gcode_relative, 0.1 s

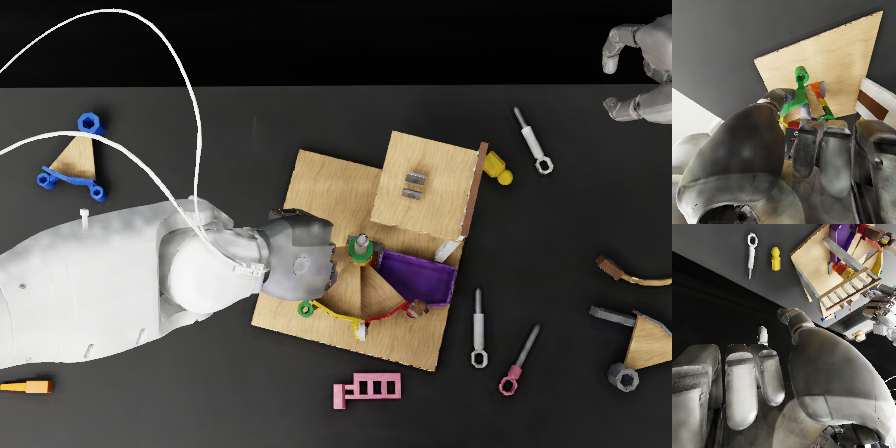R 583 -268 250, 2 26 -97, -100 6 0, 30, tips -50 -75 196, -46 -113 196, -26 -77 96, -8 -80 90, 10 -86 79. L 389 84 141, 23 8 -97, 26 -97 -2, 15, tips -45 83 191, -43 105 191, -25 79 99, -6 81 93, 14 87 84. Camera 260 33 1030, 20 0 -98, 2 -100 0

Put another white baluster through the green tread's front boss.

T1 G91 G1 X0.0 Y0.0 Z0.0 A0.0 B0.0 C0.0 S31.3
T2 G91 G1 X-0.6 Y-0.1 Z1.4 A0.0 B0.0 C0.0 S20.1
T2 M100 (thumb) -0.6 -1.3 0.6
